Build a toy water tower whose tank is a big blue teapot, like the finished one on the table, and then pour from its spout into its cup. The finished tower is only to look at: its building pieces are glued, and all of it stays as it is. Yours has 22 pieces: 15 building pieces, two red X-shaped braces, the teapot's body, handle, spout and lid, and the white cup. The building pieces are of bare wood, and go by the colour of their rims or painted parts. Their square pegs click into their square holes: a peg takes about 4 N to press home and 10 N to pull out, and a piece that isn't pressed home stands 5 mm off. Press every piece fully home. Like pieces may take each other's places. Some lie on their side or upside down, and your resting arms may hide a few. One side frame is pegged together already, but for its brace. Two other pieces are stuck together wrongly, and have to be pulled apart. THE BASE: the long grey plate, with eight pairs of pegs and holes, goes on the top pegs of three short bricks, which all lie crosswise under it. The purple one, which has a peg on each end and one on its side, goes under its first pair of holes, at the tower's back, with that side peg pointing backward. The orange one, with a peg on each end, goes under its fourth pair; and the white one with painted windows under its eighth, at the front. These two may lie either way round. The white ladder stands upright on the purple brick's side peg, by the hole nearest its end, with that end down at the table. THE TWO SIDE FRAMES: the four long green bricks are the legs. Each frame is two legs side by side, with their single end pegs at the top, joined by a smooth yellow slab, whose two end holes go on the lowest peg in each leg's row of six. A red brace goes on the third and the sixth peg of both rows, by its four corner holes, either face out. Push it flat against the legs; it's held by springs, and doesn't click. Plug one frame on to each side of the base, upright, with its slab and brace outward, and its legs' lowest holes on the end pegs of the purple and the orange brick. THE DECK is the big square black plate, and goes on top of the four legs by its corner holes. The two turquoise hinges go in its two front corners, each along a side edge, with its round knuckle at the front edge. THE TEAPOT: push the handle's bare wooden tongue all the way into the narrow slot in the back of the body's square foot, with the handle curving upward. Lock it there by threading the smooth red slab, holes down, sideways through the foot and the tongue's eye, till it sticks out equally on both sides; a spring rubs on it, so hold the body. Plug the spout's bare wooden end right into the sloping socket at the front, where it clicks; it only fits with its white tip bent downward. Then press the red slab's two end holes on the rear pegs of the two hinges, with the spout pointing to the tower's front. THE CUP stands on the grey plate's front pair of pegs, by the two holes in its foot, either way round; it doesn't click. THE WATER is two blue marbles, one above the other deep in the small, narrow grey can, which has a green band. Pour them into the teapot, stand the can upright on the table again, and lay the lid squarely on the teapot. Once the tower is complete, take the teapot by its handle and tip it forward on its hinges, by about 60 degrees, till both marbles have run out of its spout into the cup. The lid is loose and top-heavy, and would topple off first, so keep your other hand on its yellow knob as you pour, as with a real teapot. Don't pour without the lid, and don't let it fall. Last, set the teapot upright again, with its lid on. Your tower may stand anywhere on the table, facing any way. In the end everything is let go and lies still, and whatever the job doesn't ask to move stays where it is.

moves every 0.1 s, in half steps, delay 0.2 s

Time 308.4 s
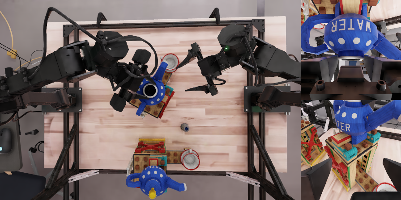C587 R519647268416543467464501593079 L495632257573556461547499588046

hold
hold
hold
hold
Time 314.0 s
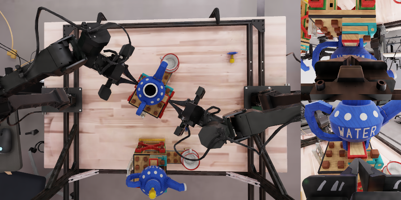C587 R509650250420541544549501587000 L483642264576550458548501588000

L506498496
L504500497
hold
L499500502
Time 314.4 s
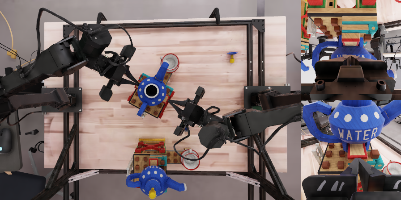C587 R509650250420541544548501587000 L484642264576550458548501588000

L496500503
R507500495 L490500506
R516502490 L484502510
R514502494 L488502507
R507500499 L495500502
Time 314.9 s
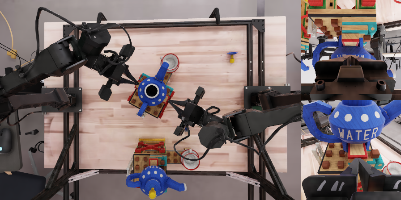C587 R509650249420541544548501588000 L483642264576550458548501588000

hold
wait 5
R500488500
R500472500
R493464505496500494500
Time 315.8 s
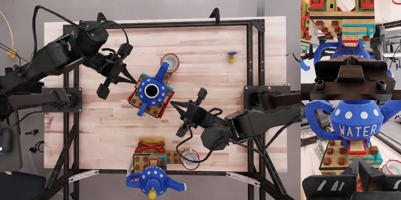C587 R511650249420541544548500588000 L481642265576550458548501588000

R485466508494500490500
R481476511493500488500
R479482510493500488500
R486492506497498492500
